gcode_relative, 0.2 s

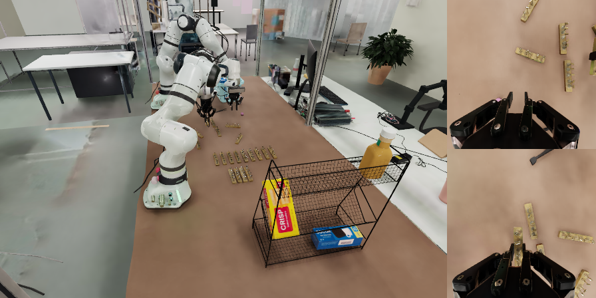R 247 117 62, 2 0 -100, 98 -18 2, 22. L 471 221 83, -1 -17 -98, -100 2 0, 34. Camera 41 -1402 865, 17 81 -57, 98 -21 0

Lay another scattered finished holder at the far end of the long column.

T1 G91 G1 X39.5 Y-37.7 Z0.4 A0.1 B-0.1 C0.8 S0.1
T2 G91 G1 X0.0 Y0.0 Z0.0 A-0.1 B-0.1 C0.0 S33.6
